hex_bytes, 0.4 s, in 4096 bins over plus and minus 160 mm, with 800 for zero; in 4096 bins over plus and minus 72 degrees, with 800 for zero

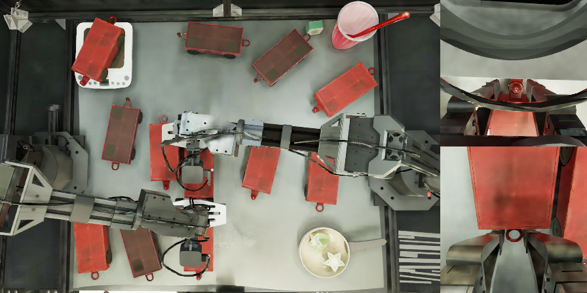R -76 809 87, -2 100 1, -100 -2 0, 20. L -81 813 -91, -2 100 1, 100 2 2, 33. Camera 850, -3 100 7, 100 3 0

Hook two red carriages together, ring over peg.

800800800800800800FFF7D268A6548068047455DF
